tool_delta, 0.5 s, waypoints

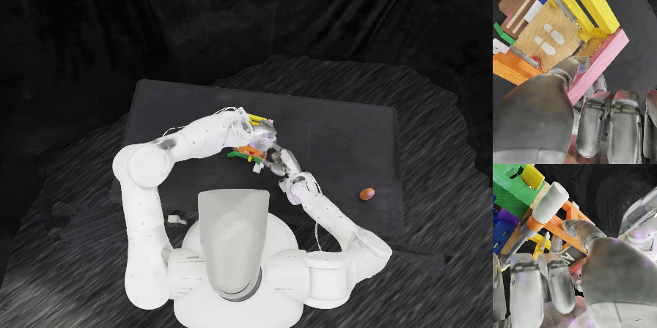R 50 1138 395, -94 18 30, -31 0 -95, 10, tips -40 -86 194, -40 -102 194, -24 -78 98, -3 -82 92, 18 -87 80. L 66 1065 447, 23 75 61, 95 -4 -31, 17, tips -42 80 194, -43 106 195, -25 75 101, -5 78 96, 15 80 86. Camera 1288, -1 96 30, 100 1 0

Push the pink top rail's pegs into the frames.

R500500500500500500490t500500500i500500500r500500500 L500493500500500500483t500500500i500500500l500500500
